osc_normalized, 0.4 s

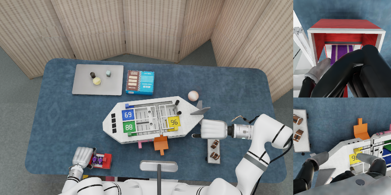R 261 -199 279, -1 26 -97, -2 97 26, 52, tips 2 91 131, -7 136 148, -14 80 85, -30 80 74, -46 82 67. L 175 318 59, -2 -46 -89, 100 -7 2, 36, tips 9 93 126, 27 125 146, 22 86 74, 40 82 70, 57 84 61. Camera -16 50 1337, 40 0 -92, 3 -100 1

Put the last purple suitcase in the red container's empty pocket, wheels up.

[0.000, 0.000, 0.000, 0.000, 0.000, 0.000, -0.19, 0.000, 0.000, 0.000, 0.000, 0.000, 0.000, 0.000, 0.000, 0.000, 0.000, 0.000, 0.000, 0.000, 0.000, 0.000, -0.002, 0.002, -0.076, 0.000, 0.000, 0.000, 1.00, 0.000, 0.000, 0.000, 0.000, 0.000, 0.000, 0.000, 0.000, 0.000, 0.000, 0.000, 0.000, 0.000, 0.000, 0.000]
